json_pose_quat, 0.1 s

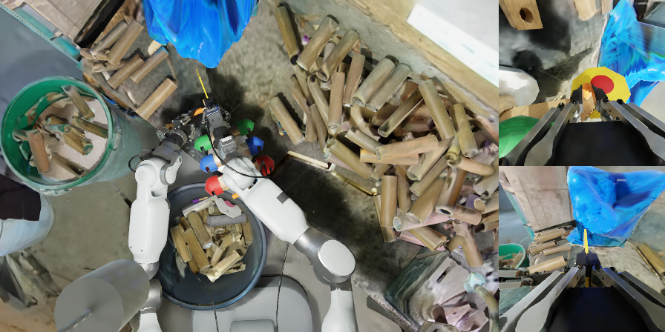R 839 127 241, 89 32 -32, 34 -94 0, 4. L 796 167 190, 73 -35 -58, 67 25 70, 16. Camera 518 -3 1321, 8 0 -100, -2 -100 0
{"right": {"position": [0.839, 0.127, 0.241], "rotation": [0.101, -0.800, -0.140, -0.574], "gripper": 0.004}, "left": {"position": [0.796, 0.167, 0.190], "rotation": [0.437, 0.598, 0.659, 0.133], "gripper": 0.016}}

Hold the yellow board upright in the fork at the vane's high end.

{"right": {"position": [0.838, 0.128, 0.240], "rotation": [0.102, -0.801, -0.141, -0.573], "gripper": 0.000}, "left": {"position": [0.797, 0.161, 0.191], "rotation": [0.435, 0.601, 0.657, 0.134], "gripper": 0.000}}
